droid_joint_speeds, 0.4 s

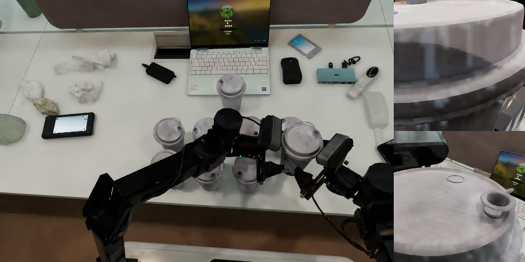R joints 6 51 29 14 -44 -4, 287 -157 248, 64 75 -12, 76 -65 -3, 74. L joints -44 109 77 17 51 11, 288 -147 224, -9 -98 -16, -100 9 3, 68. Camera -14 -17 930, 45 14 -88, 8 -99 -11

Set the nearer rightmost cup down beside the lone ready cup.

[-0.01, 0.01, -0.02, 0.06, -0.02, 0.02, 0.36, 0.00, 0.00, 0.00, 0.00, -0.01, 0.00, 0.43]
